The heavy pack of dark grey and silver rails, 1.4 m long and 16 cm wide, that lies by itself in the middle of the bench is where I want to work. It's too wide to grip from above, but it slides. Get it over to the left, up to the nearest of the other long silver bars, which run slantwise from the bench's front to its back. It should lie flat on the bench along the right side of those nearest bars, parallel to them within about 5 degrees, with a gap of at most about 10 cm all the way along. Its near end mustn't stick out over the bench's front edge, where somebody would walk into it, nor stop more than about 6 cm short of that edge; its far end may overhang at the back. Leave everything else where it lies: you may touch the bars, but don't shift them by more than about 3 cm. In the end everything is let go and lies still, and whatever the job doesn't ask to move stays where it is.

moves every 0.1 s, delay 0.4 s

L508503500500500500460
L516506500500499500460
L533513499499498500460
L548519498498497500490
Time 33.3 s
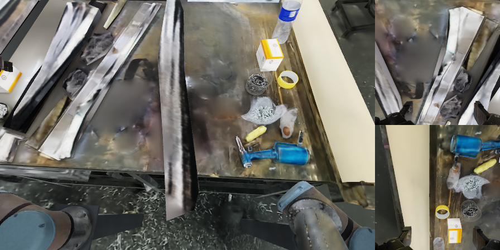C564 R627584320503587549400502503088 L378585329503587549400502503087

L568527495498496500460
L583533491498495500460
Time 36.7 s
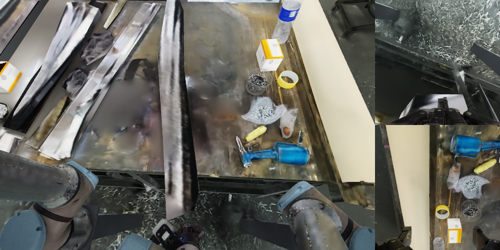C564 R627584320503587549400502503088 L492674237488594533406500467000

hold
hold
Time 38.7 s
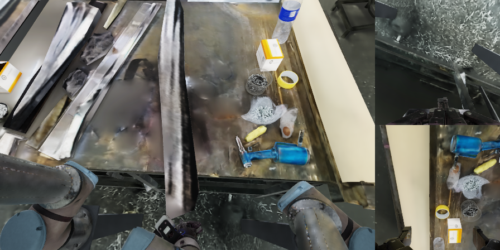C564 R627584320503587549400502503088 L490687240488594533406500466000

L496500511
L496499512
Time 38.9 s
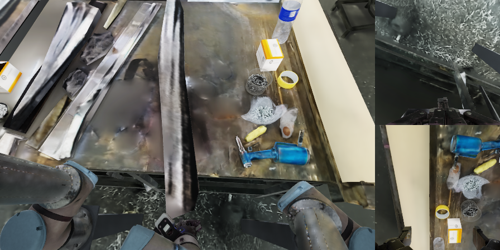C564 R627584320503587549400502503088 L490687241488594533406500466000

L495498515
L495498516500501500500
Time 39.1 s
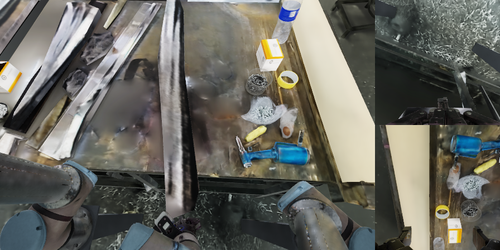C564 R627584320503587549400502503088 L489688243488594533406500466000

L494498516
L494498516
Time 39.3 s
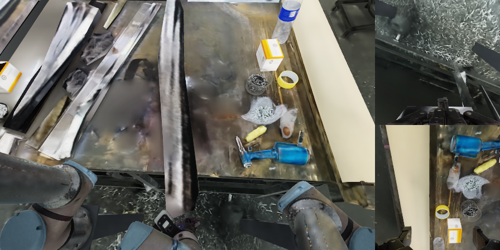C564 R627584320503587549400502503088 L489688243488594533406500467000

L494499516
L494499516
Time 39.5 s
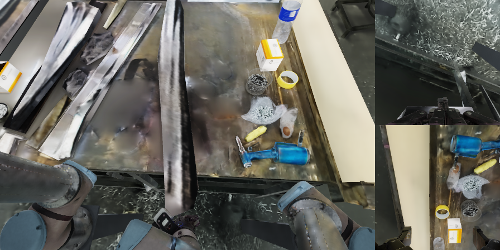C564 R627584320503587549400502503088 L488688245488594533406500467000

L494499516
L494498517
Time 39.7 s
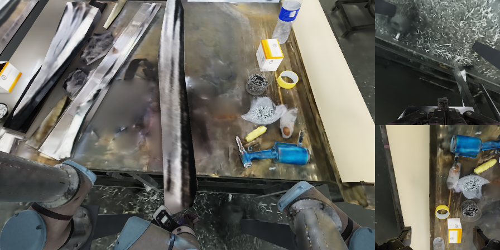C564 R627584320503587549400502503088 L488688247488594532406500467000

L494498517
L494498517
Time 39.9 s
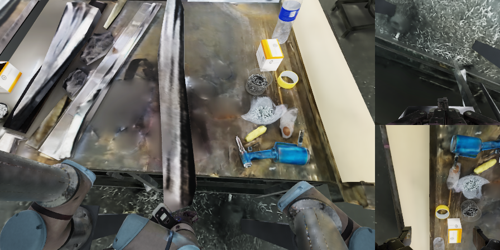C564 R627584320503587549400502503088 L487688248488594532405499467000

L494498516500501500500
L494499516
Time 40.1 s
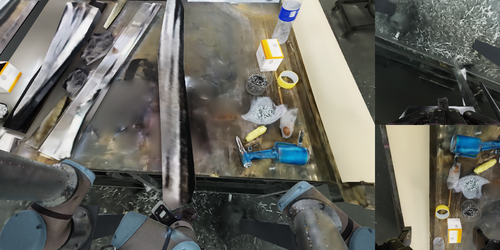C564 R627584320503587549400502503088 L486688250488594532405499467000

L494499516
L494499516
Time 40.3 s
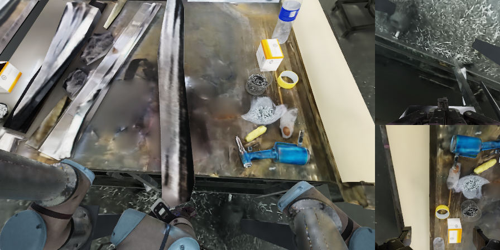C564 R627584320503587549400502503088 L486688252488594532405499467000

L494498516
L494498516
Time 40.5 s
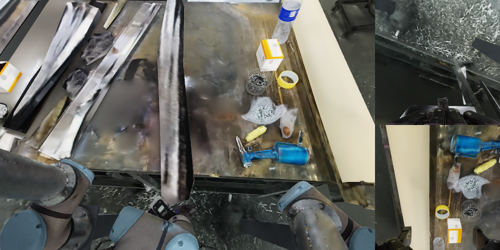C564 R627584320503587549400502503088 L485687253488594532405499468000

L495498516
L495498517501501499500
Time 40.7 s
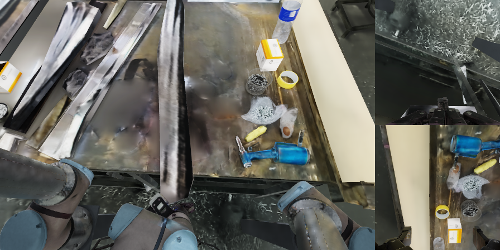C564 R627584320503587549400502503088 L484688255489594532405499468000

L494498517
L494498517
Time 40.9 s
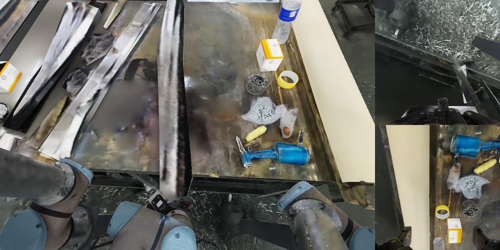C564 R627584320503587549400502503088 L484687256489594532405499468000

L494498516
L494499516
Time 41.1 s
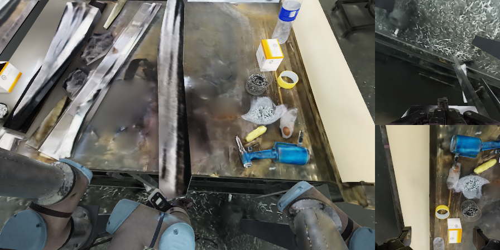C564 R627584320503587549400502503088 L483687258489594532405499468000

L494499516
L494499516
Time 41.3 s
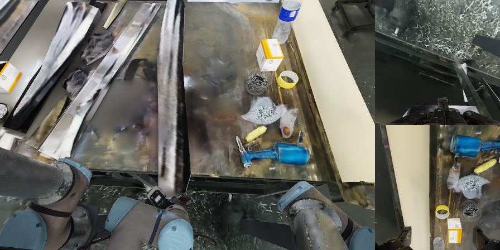C564 R627584320503587549400502503088 L482687260489594532405500469000

L494498516
L494498516500501500500
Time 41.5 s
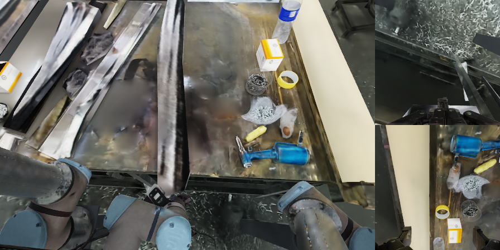C564 R627584320503587549400502503088 L481687262489594533405500469000

L494498517
L494498517
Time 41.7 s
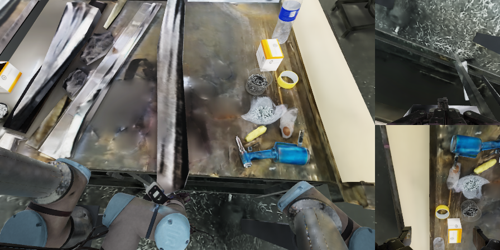C564 R627584320503587549400502503088 L481687263489594533405500469000

L495498517
L494499516
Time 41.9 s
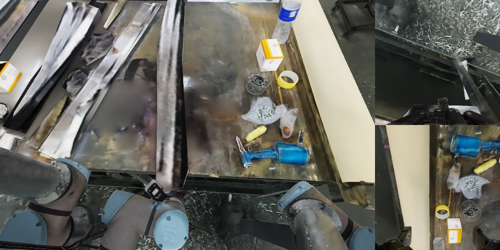C564 R627584320503587549400502503088 L480687265489594533405500469000

L494499516
L494499516
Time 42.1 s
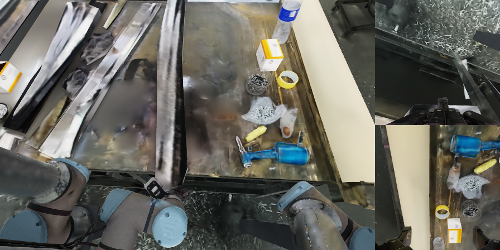C564 R627584320503587549400502503088 L479687267490594533405500470000

L494498516
L494498516501501500500
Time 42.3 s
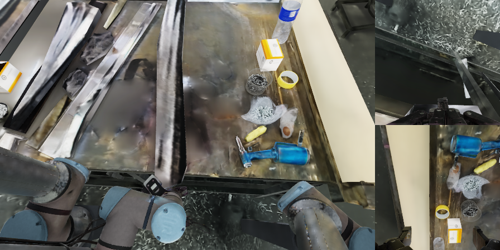C564 R627584320503587549400502503088 L479687269490594532405500470000

L494498516
L494498516
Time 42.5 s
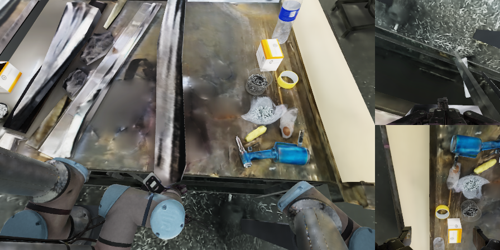C564 R627584320503587549400502503088 L478687270490594532405500470000

L494498516
L496498513
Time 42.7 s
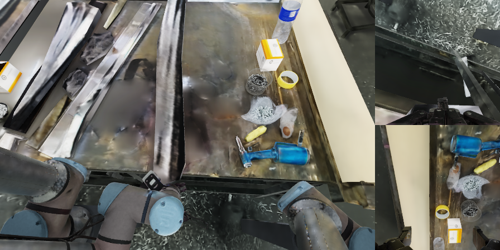C564 R627584320503587549400502503088 L477687272490594532405500470000

L496498513
L496499512
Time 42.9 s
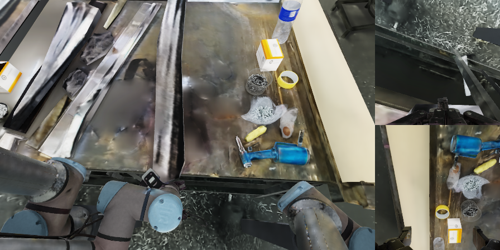C564 R627584320503587549400502503088 L477687273490594533404500471000

L496499511
L496499511
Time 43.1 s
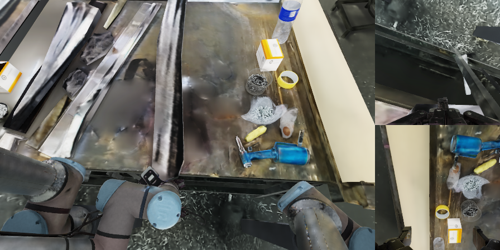C564 R627584320503587549400502503088 L476687275490594533404500471000

L497499510
L497498510
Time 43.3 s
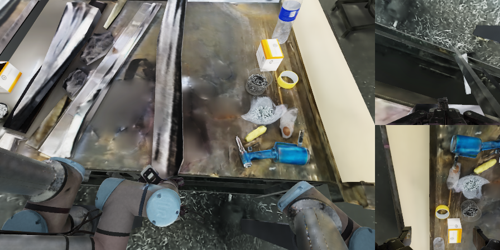C564 R627584320503587549400502503088 L476687276490594533404500471000

L497498509
L497498509500501500500
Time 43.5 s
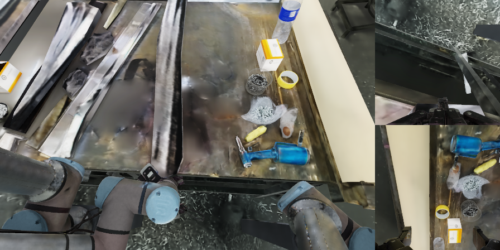C564 R627584320503587549400502503088 L475687277490594533404500471000

L497499508
L497499508
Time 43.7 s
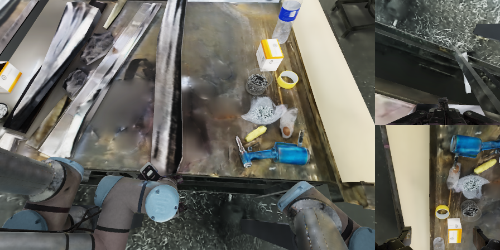C564 R627584320503587549400502503088 L475687278490594533404500471000

L498499507
L498499507
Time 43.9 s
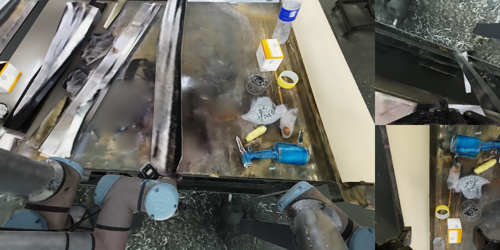C564 R627584320503587549400502503088 L474686279490594533404500471000

L498499506
L498499506
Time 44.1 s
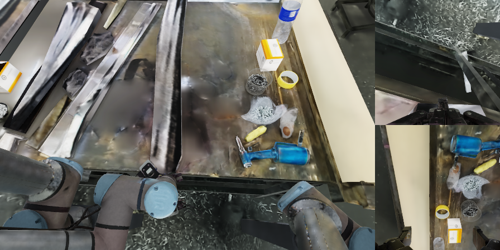C564 R627584320503587549400502503088 L474686280490594533404500472000

L498499506
L498499506
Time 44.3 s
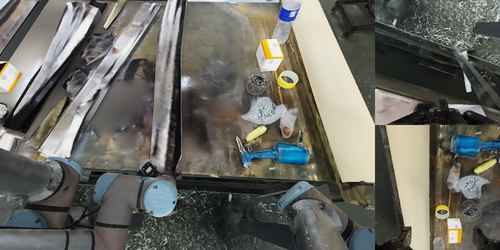C564 R627584320503587549400502503088 L474686281490594533404500472000

L498498506
L498498506
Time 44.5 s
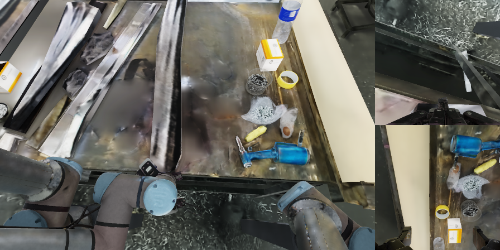C564 R627584320503587549400502503088 L474686281490594533404500472000

L498498505
L498499505
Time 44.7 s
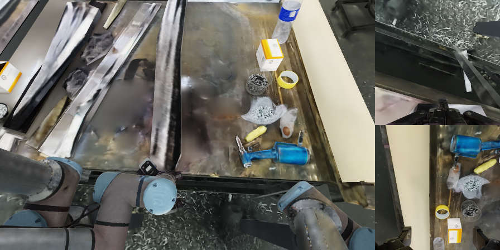C564 R627584320503587549400502503088 L473686282490594533404500472000

L498499505
L498499505
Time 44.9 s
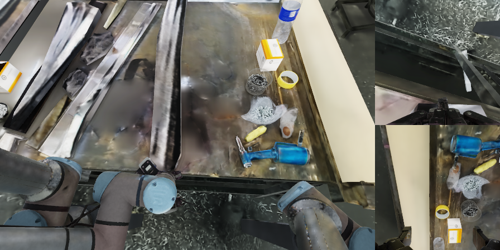C564 R627584320503587549400502503088 L473686282490594533404500472000

L499499505
L499499504
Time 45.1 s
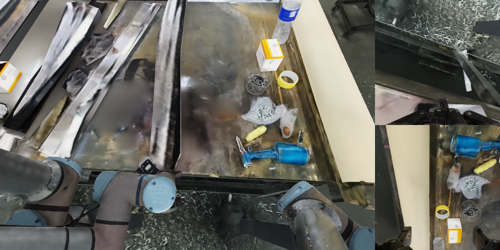C564 R627584320503587549400502503088 L473686282490594533404500472000

L499499503
L499499503
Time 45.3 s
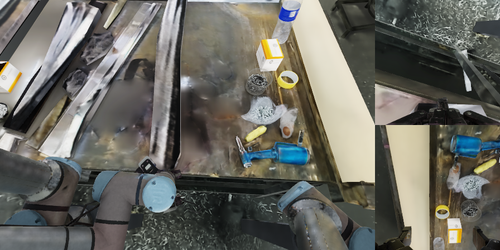C564 R627584320503587549400502503088 L473686283490594533404500472000

L500499502
L500499502
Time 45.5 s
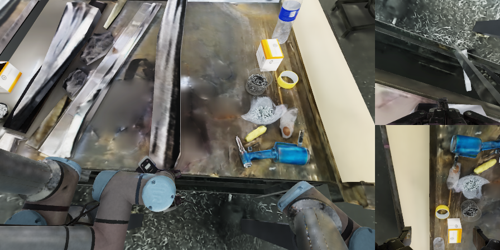C564 R627584320503587549400502503088 L473686283490594533404500472000

L500499502
L500499502
L500499502
L500499502
L500499502
L500499502
L500499502
L501492497
L503486491501499500500
L506468494502498501500
L511453498503498501500
L515442522504497501500
L517436546505496502500
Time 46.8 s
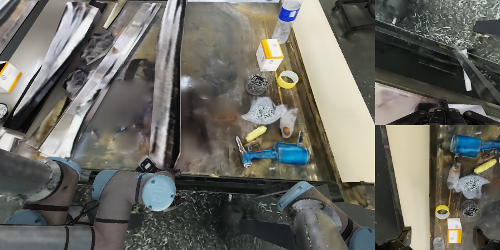C564 R627584320503587549400502503088 L473686283490594533404499472000

L518440570505495502500
L518446588505495502500
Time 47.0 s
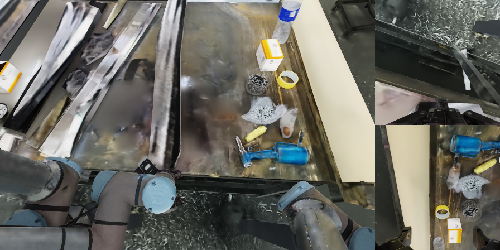C564 R627584320503587549400502503088 L473683282489594533404499471000

L517455599506495502500
L516463606506495502500
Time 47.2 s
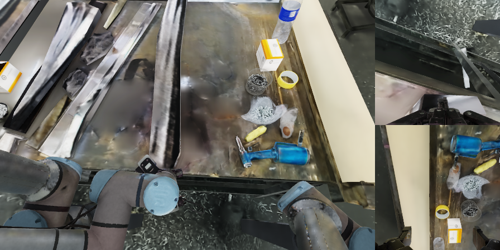C564 R627584320503587549400502503088 L475677283488593535405499470000

L515471611506495503500
L515476613506494503500
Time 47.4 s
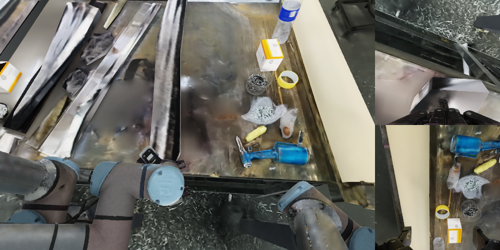C564 R627584320503587549400502503088 L477669291487592536405499468000

L514482615506494503500
L514486616506494503500
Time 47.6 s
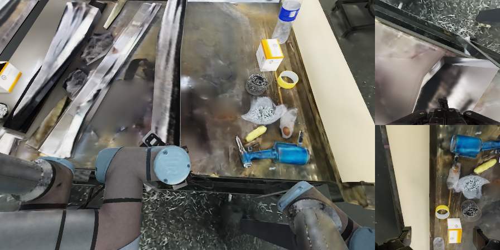C564 R627584320503587549400502503088 L480663305485591539406499466000

L514490616506494502500
L513493616506495502500
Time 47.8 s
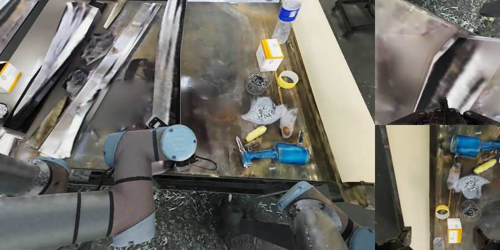C564 R627584320503587549400502503088 L481660315484590540407499464000

L513496616506495502500
L512499617505495503500
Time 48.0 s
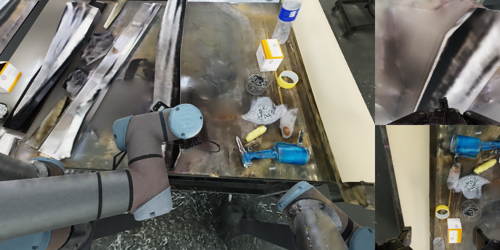C564 R627584320503587549400502503088 L483657332481589542408498462000

L512502617505495503500
L512504617505494503500
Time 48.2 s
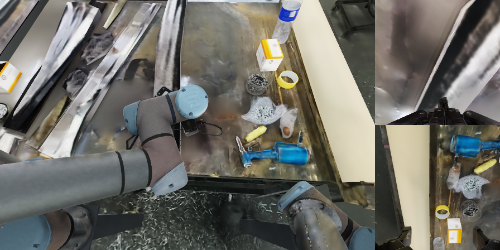C564 R627584320503587549400502503088 L485656342480588543408498460000

L511507616506494503500
L510509616506494503500
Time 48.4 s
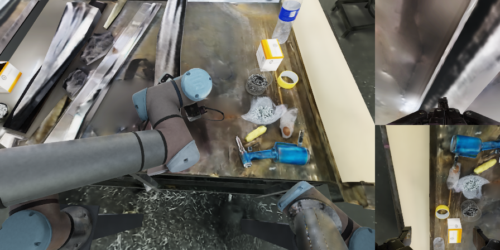C564 R627584320503587549400502503088 L486656356478587545409499458000

L509513615506494503500
L509516615506495503500
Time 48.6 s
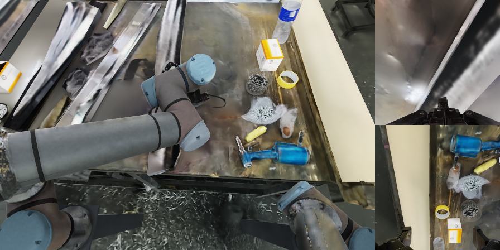C564 R627584320503587549400502503088 L488656373475585547410498456000

L508520614506495503500
L508524613506495503500
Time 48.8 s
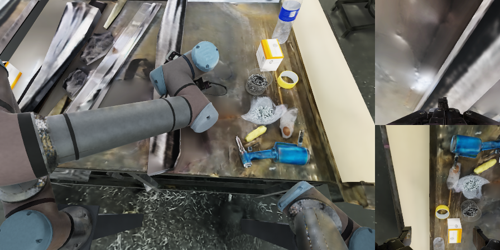C564 R627584320503587549400502503088 L490657387473584548412498453000

L506528606505495502500
L505531600505495502500
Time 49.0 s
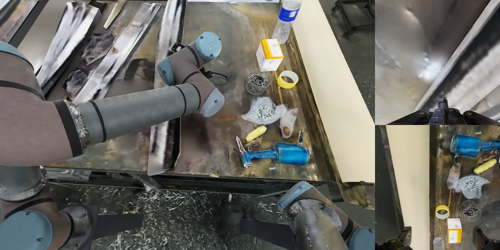C564 R627584320503587549400502503088 L491658401471582549413499451000

L502532584504495502500
L501532571504496502500
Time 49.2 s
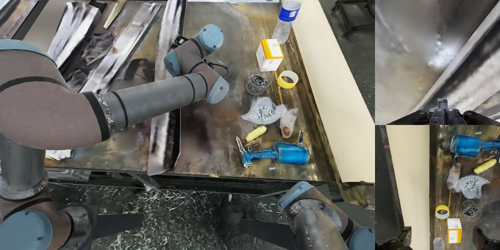C564 R627584320503587549400502503088 L492661414469580551414499449000

L499528552503497502500
L498523537502498501500
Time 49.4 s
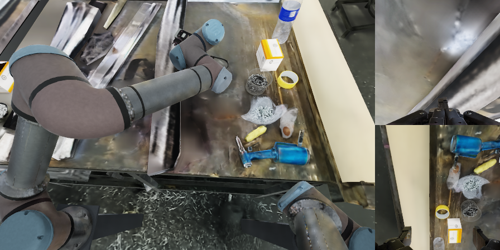C564 R627584320503587549400502503088 L493663424468579552415499448000

L498516523
L498510514
